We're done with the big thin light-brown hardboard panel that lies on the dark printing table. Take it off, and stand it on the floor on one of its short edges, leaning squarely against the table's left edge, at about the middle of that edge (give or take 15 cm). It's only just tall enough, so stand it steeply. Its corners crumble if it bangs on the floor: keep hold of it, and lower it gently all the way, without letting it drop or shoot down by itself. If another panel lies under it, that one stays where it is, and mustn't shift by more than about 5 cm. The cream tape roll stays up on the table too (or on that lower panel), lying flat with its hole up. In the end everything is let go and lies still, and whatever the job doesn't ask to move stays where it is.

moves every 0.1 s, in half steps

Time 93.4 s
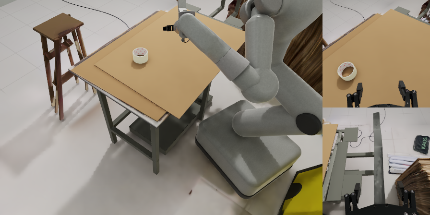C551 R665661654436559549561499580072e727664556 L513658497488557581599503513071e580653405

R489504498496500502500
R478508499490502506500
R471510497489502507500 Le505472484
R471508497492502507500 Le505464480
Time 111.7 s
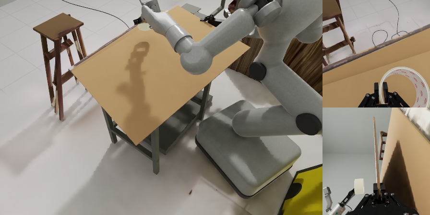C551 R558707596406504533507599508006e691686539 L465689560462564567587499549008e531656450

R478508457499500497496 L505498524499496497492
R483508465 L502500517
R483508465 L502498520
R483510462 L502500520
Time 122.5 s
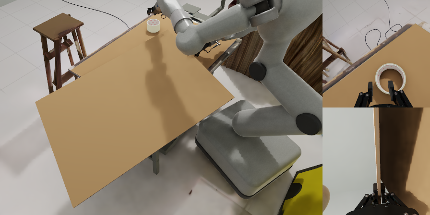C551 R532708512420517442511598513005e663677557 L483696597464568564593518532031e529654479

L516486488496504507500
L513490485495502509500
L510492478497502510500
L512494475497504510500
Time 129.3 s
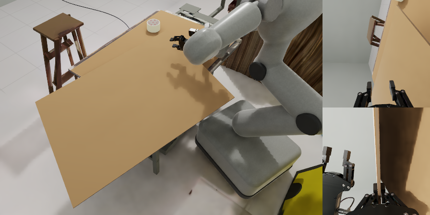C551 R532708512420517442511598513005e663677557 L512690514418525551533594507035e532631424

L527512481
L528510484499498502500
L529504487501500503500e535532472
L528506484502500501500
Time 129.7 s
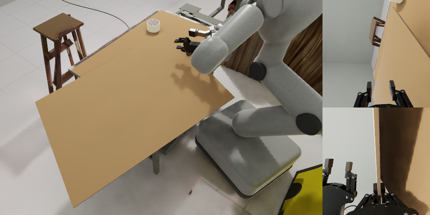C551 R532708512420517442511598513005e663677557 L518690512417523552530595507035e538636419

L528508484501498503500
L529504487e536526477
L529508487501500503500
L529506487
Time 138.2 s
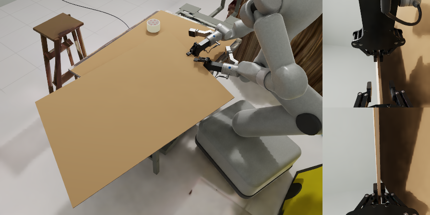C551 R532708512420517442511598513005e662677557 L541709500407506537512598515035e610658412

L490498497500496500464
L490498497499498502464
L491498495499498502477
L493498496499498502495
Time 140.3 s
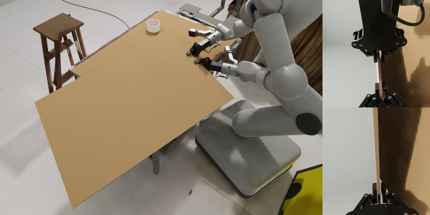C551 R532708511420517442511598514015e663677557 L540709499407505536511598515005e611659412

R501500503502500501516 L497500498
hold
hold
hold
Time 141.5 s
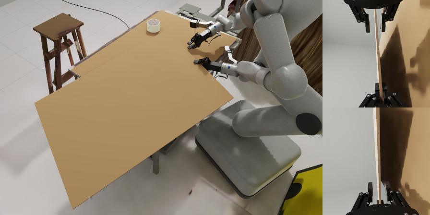C551 R536704529420517442511598514024e667673565 L540709499407505536511598515005e611659412

R536474562499504502500
R537472561497508501500
R537468561497512501500
R539468557496512502500
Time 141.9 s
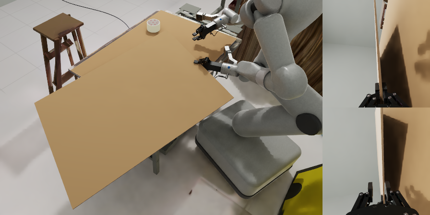C551 R543698541417516447511599512025e676672569 L540709499407505536511598515005e611659412

R526480536499508502500
R526480536499510502500e538506494
R532466544495512504500e548506493
R540466555494514503500
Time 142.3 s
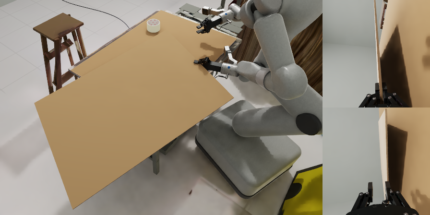C551 R549692550413513453510599509025e685672570 L540709499407505536510598514005e611659412

R527480537497510501500
R526478536497510501500
R532468544496512502500
R536468553496514502500
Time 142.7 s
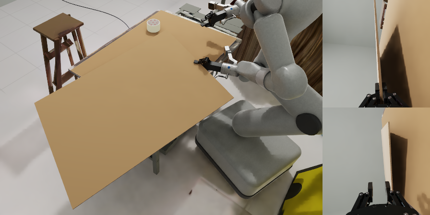C551 R555687559409511460510599506025e693671570 L540709499407505536510598514005e611659412

R527478537497510501500
R522482529499508502500
R521480528498508503500e525502489
R519482527497508501500e521504487
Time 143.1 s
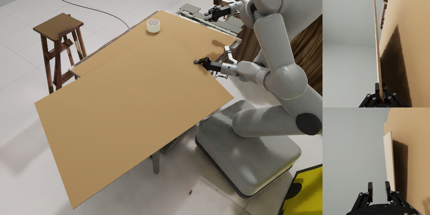C551 R559683565407510466509599505025e699670570 L540709499407505536510598514005e611659412

R517488519497506501500
R512488516
R510490515499504502500
R507488511
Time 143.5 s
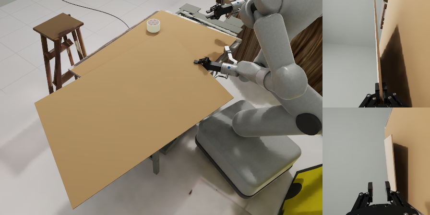C551 R562681569406510469509600504025e702669569 L540709499407505536510598514005e611659412

R507490508497502501500
R507492508497502501500
R507492508499504502500e507508488
R507492508e505508487
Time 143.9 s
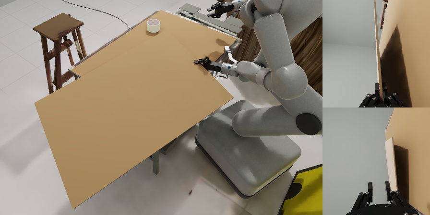C551 R563680571405509471509600503025e703669568 L540709499407505536510598514005e611659412

R503494502
hold
hold
hold
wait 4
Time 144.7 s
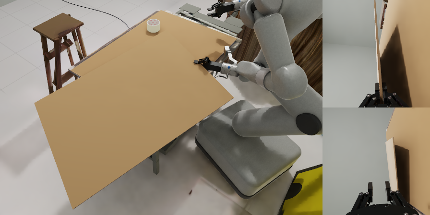C551 R563679571405509471508600503025e703670568 L540709499407505536510598514005e611659412

hold
L487496502501498498496
L476492505502496497496
L469492505502494497496
L469494505502494497496
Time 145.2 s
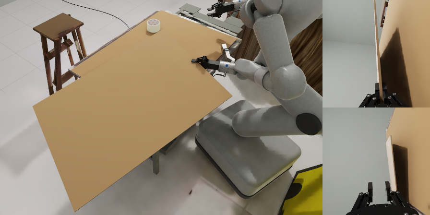C551 R563679571405509471508600502025e703670568 L536707500406506533512598516005e610660413

L469492505502492497496
L469492505500494496496
L470494504500494496496e484512504
L468496503501494498496
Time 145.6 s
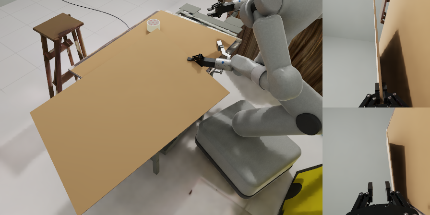C551 R563679571405509471508600502025e703670568 L531706501405508529513598517005e608663414

L467496504501494498496
L467494504502494497496
L467492504502492497496
L470494504500494496496
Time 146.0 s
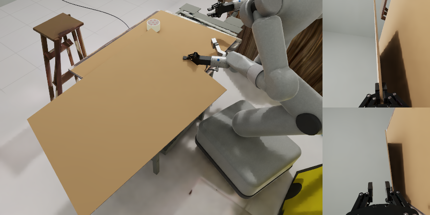C551 R563679571405509471508600502025e703670568 L525705502403509524514597519005e606665417

L471494502502494497496
L469494501502494497496
L468494503500492496496
L467494502500492496496
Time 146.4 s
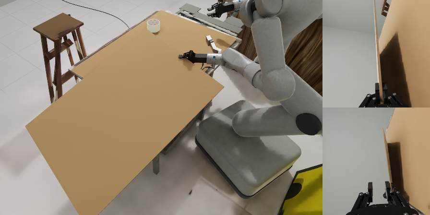C551 R563679571405509471508600502025e703670568 L519703503403511520515597520005e604668419

L468496500502494497496
L470496499502494497496
L470496499502494497496
L470494499502494497496
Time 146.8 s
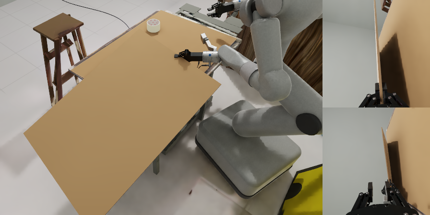C551 R563679571405509471508600502025e703670568 L514702503402513516517596522005e603670421

L469494498500494496496
L469492498503494495496e503512515
L469492498503494495496e506512517
L474494497503494495496
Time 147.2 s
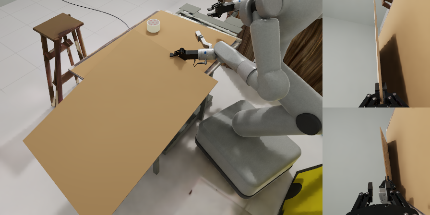C551 R563679571405509471508600502025e703670568 L508701502402516512518595524005e602672423

L473492494503494495496
L473490491503496495496
L473490491504496493496
L474488492504496493496e503504506
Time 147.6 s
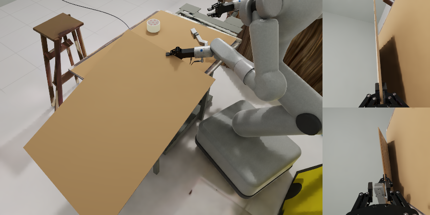C551 R563679571405509471508600502025e703670568 L503698501402519509521594527005e600673424

L476488490506496494496e507506508
L478492490505496496496
L478490490503496495496
L477488489506498494496
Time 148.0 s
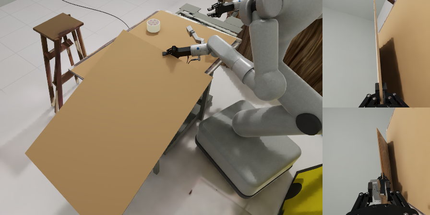C551 R563679571405509471508600502025e703670568 L498696499403522507523592531005e600674425

L475486488507498492496e502502504
L477486489506498494496e505504507
L478488490506496494496
L478488490506496494496
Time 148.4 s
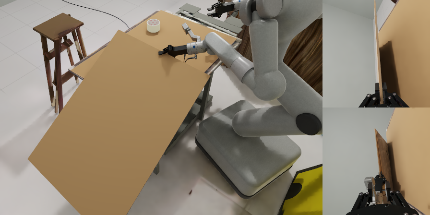C551 R563679571405509471508600502025e703670568 L494693496404526506526590535005e599675426

L478488487506498494496
L476488486506498494496
L476488486504498493496e501506510
L477488489507498492496e503510515
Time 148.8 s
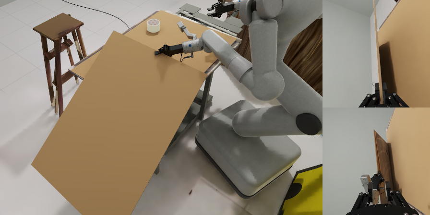C551 R563679571405509471508600502025e703670568 L489691494405530505530587538005e598675426

L478490487507496492496
L479490488506496494496
L478490487506498494496
L476490486507498492496
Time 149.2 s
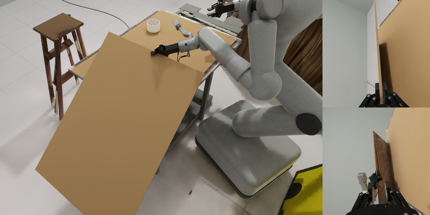C551 R563679571405509471508600502025e703670568 L484689490406534504533584543005e596676427

L476490486507498492496e498510515
L478490487507498492496e501512519
L478492487508498493496
L479492488506498494496
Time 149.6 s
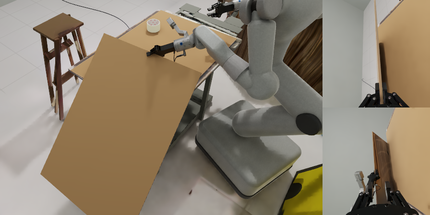C551 R563679571405509471508600502025e703670568 L480688487408539504536580547005e594678429

L479492488506498494496
L479492485507500492496e493508512
L477492484508500493496e496508514
L479492485508498493496
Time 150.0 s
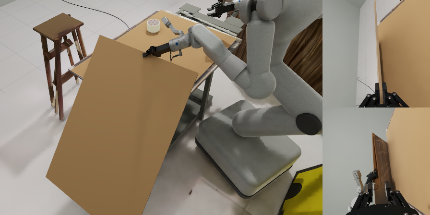C551 R563679571405509471508600502025e703670568 L475687484410543505539576551005e592679431

L479492485508500493496
L482492487507500495496
L482494487507500495496e492508514
L480492486508500493495e490510517
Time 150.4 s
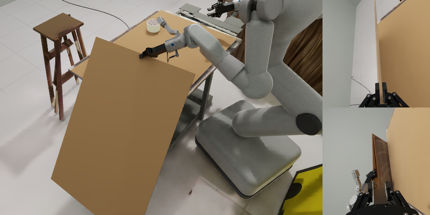C551 R563679571405509471508600502025e703670568 L472686480412547506542572555005e590679431

L480492483509500492496
L480492483508500493496
L479494485508500493496
L483494490507500495496
